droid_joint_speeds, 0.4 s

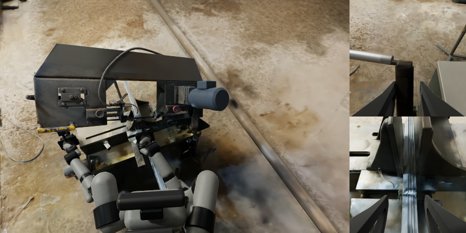R joints 11 -8 -37 -110 -4 54 18, 495 107 628, 77 28 -58, 34 -94 0, 43. L joints -6 16 39 -73 4 18 -22, 520 574 578, 84 32 -43, 36 -93 1, 29. Camera -110 -49 1725, 54 -3 -84, -4 -100 1

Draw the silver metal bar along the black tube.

[0.00, 0.00, 0.00, 0.00, 0.00, 0.00, 0.00, 0.51, -0.02, -0.01, -0.01, 0.04, 0.00, 0.00, 0.04, 0.75]
